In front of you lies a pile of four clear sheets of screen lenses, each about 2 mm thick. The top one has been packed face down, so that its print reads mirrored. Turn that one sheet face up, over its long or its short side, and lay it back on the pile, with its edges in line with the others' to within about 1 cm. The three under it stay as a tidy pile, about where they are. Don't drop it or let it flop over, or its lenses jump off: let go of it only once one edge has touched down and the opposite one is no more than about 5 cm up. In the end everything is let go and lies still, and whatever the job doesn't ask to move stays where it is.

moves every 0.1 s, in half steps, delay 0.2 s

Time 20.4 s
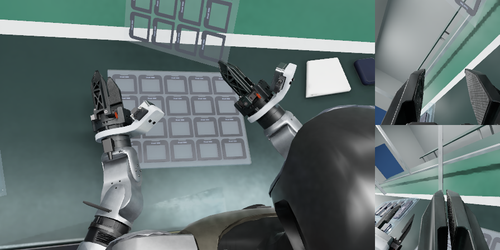C564 R545638341428491569556552564002e604645271 L498653337474489596548585522039e498650249

R468484501480504514499 L519470514512506503500
R468486499481504512499 L519470514512506503500
R468484499483504510499 L519472514512506501500
R474484499489504509499 L519472512512506501500
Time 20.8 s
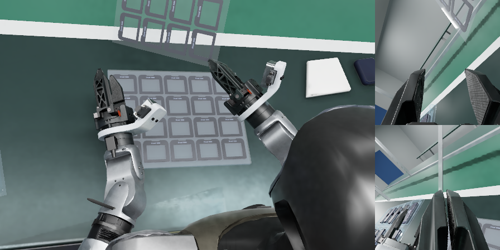C564 R540638340431497572553566553002e601646272 L499653338474489596547585523039e499650250

R478484498491504507499 L519472510512506501500
R478484498493504507499 L517472510512506501500
R478482498493504507499 L517470510510506501500
R478482498493504507499 L517470512510506501500
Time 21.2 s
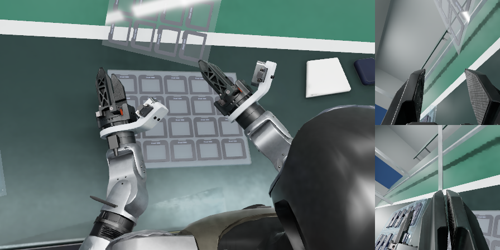C564 R536638340433503575552573544002e597647272 L499653339473488596546585524039e499651251

R480482498495502508499 L517470512510508499500
R482482498495502506499 L519468512512508499500
R486482498 L519470510512508499500
R486480498500502504499 L517470510512508499500
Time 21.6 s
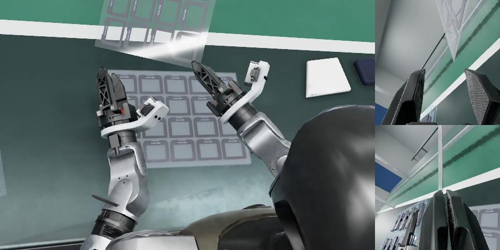C564 R533639339435506576551578537002e594648271 L499653339473488596546586524039e500651251

R486480498499502506499 L517472510512508499500
R486480498499502506499 L517472510512508499500
R486480498501502506499 L511478507508506501500
R488480499502502504499 L506486503
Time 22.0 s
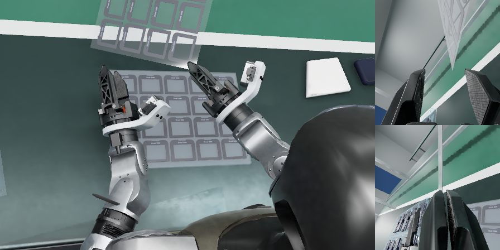C564 R532639338436509577550580533002e592649271 L501651340475485596547585525039e500651252

R488480499502502504499 L504492502
R488482499500502504499 L504494502
R486480498501502506499
R486480498501502506499
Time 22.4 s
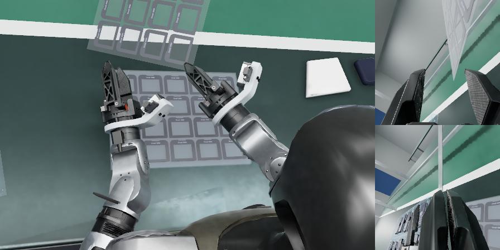C564 R530639338437511577550582529002e590649271 L502649341476483596547584526039e500651252

R488480501501504506499
R488482501500504504499
R488484499500504504499
R490484499
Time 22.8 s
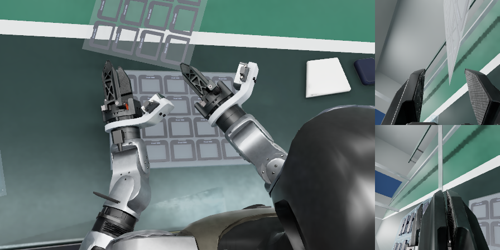C564 R529639337438512578548584525002e588650271 L502649341476483596547584526039e500651252

R494480501
R496482502
R496482502506500503499
R496480502506500503499
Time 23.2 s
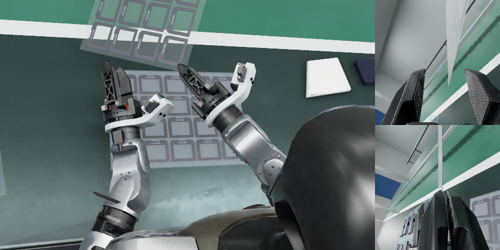C564 R528639337439513578548585523002e587650271 L502649341476484596547584526039e500651252

R496484502506500501499
R498490502
R500496500
hold
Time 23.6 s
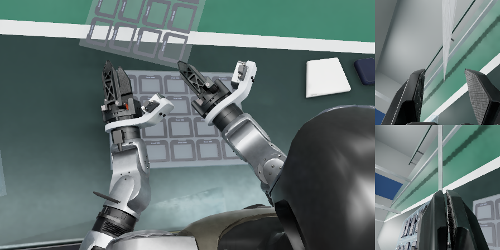C564 R528637337439511578547584525002e587650271 L502649341476483596547584526039e500651252

hold
hold
hold
L497498512500500500495
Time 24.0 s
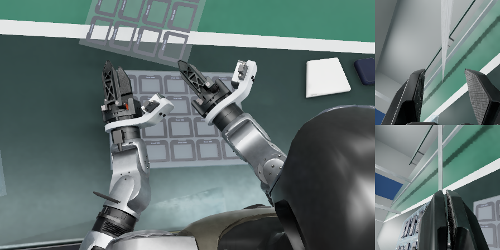C564 R528637337439511578547584525002e587650271 L502649341476483596547584526039e500651253

L493498523500498500495
L489502531
L485508531
L487510527496498496500
L487508527496498496492
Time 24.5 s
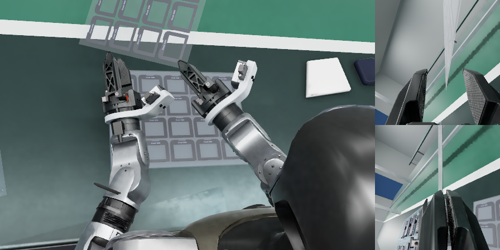C564 R528637337439511578547584525002e587650271 L501648345477482595545585527035e499650257

L485506529496498496492
L485504531
L487506523
L488508519498498498494
